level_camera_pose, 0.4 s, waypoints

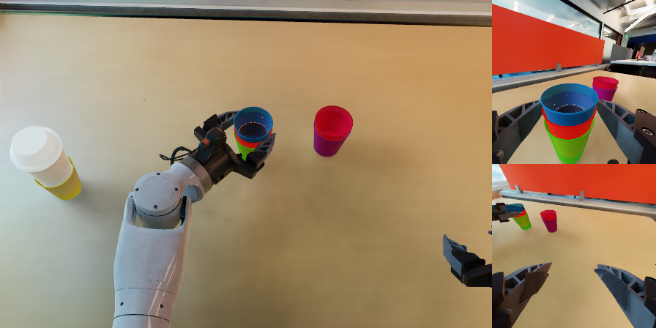R 368 671 237, -18 60 78, 98 1 22, 79. L 19 716 486, 67 14 73, 74 0 -67, 75. Camera 813, 0 87 49, 100 0 0
R592668309482560578598501522079 L505679372567514573574500433075

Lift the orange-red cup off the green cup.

L504660372566514573574500433034
